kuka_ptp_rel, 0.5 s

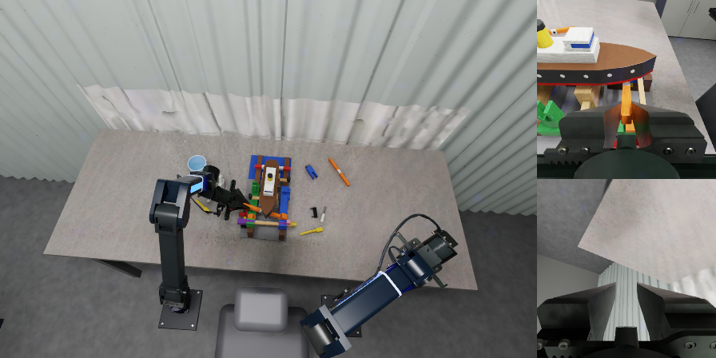R joints -56 52 50 -50 0 0, 141 -467 315, 32 -51 -80, 83 55 -2, 25. L joints -5 124 73 -37 57 -96, 351 72 143, -10 -84 -54, -99 5 12, 12. Camera -82 -27 1173, 47 2 -88, 4 -100 0

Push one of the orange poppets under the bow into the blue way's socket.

R: GRIP(25.9)
L: PTP_REL {A1 -0.01, A2 0.29, A3 0.24, A4 0.09, A5 -0.03, A6 -0.01}
L: GRIP(0.0)
